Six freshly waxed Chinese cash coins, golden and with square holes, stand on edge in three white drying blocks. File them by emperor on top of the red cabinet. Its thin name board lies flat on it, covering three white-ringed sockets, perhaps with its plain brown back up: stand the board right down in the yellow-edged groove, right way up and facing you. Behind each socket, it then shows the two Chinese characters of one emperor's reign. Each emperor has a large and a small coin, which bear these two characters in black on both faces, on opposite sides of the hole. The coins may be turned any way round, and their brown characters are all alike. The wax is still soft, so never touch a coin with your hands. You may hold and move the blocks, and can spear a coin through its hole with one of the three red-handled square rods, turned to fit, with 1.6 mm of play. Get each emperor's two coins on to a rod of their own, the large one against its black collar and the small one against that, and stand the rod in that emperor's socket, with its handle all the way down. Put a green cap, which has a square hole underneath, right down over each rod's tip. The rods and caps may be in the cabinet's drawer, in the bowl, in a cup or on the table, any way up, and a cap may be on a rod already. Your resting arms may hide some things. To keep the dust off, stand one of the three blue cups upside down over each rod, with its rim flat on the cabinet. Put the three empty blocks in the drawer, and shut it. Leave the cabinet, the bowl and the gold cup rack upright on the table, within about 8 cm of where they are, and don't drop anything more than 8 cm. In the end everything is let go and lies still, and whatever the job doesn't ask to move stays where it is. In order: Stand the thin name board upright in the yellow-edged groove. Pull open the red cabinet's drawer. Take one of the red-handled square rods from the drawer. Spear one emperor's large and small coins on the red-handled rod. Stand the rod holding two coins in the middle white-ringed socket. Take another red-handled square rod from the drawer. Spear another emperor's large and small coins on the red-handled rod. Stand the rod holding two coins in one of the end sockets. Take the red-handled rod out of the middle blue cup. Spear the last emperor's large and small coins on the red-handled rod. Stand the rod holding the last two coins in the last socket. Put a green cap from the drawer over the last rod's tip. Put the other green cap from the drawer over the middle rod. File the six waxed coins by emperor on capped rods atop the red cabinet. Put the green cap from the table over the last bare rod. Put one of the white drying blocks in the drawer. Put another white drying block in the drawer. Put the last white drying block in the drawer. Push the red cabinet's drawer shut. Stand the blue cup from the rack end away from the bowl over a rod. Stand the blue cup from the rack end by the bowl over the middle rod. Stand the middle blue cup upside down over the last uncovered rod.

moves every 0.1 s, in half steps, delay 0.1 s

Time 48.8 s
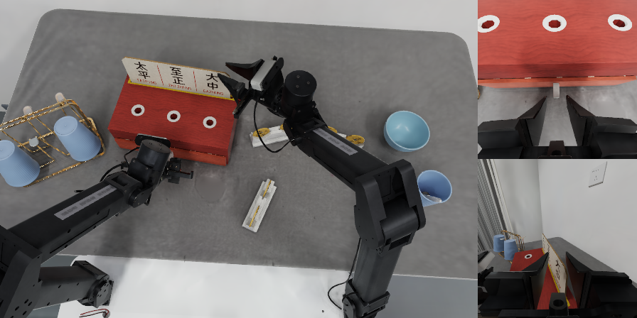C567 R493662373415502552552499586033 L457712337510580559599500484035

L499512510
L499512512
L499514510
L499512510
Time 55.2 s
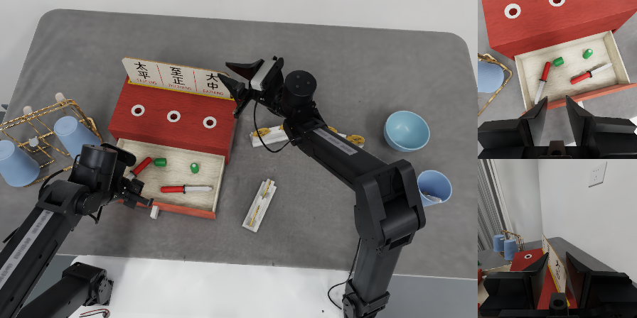C567 R493662373415502552552499586033 L439697320514593535589504455033

L483514545482534505500
L493512524488522501500
L495516520490518499500
L497520522488518499500
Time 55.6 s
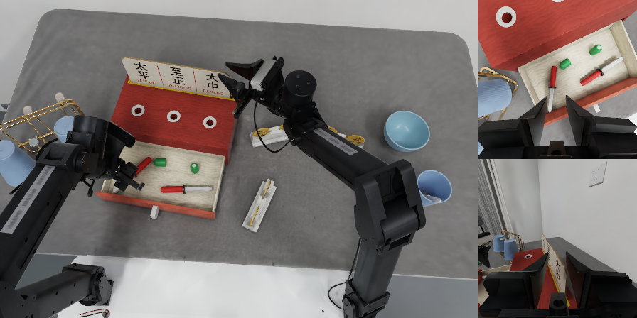C567 R493662373415502552552499586033 L436699326514595527583503444033

L495522524488518499500
L501512512492512498500
L506514504496508496500
L510520501496504496500
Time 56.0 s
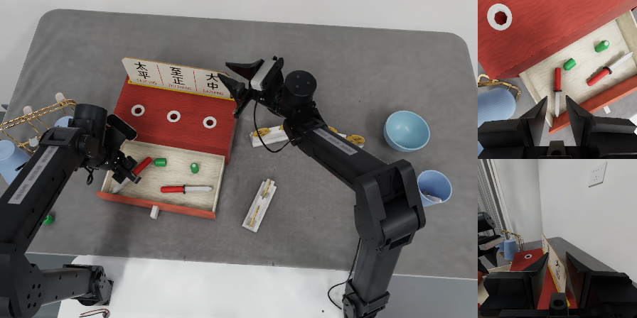C567 R493662373415502552552499586033 L434702330514597522579502439033

L510522503496504496500
L510522501496504496500
L510520501496504496500
L510520501496502496500
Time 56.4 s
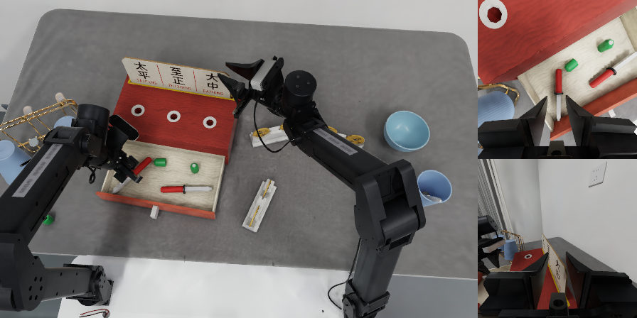C567 R493662373415502552552499586033 L434705331514597521579502438033

L510520499496502496500
L508516496496502496500
L508510496
L508506494
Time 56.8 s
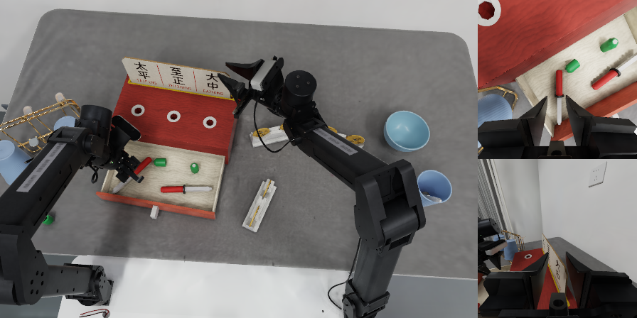C567 R493662373415502552552499586033 L434707332514597521579502438033

L508506494
L508506494
L506506494
L506504494
L504502494
L502502496
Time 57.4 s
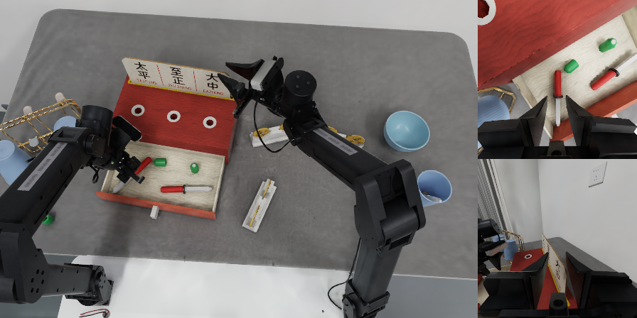C567 R493662373415502552552499586033 L435707331516597520578500438033

hold
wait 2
L506518502
L510532505500502500500
L510532507
